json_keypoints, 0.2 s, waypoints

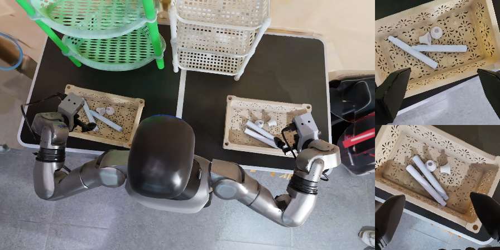R 155 -349 198, 48 23 -84, 42 -91 0, 82. L 148 321 157, 36 -18 -91, -42 -91 1, 82. Camera -27 -35 920, 24 1 -97, 10 -99 2
{"right": {"points": [96.5, -376.4, 299.0, 133.2, -303.0, 197.7, 176.2, -395.3, 197.6]}, "left": {"points": [104.0, 343.4, 266.3, 126.1, 275.2, 157.5, 169.3, 367.4, 156.1]}}

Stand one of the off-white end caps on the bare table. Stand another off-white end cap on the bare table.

{"right": {"points": [98.3, -378.1, 295.9, 134.0, -303.9, 194.9, 179.0, -395.3, 195.0]}, "left": {"points": [105.2, 346.1, 263.2, 126.7, 277.7, 154.4, 171.0, 369.4, 153.1]}}
